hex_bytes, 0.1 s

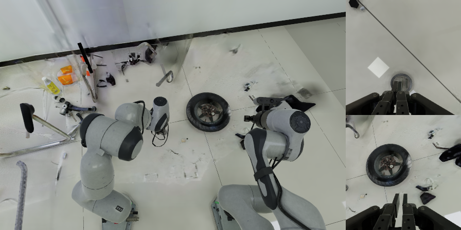R 398 861 457, -1 87 49, 100 3 -3, 10. L -39 1228 554, 2 100 -1, 53 0 85, 3. Camera 1256, 2 88 48, 100 -2 0

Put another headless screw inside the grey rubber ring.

800800800800800800E2880280380C800800800FFF
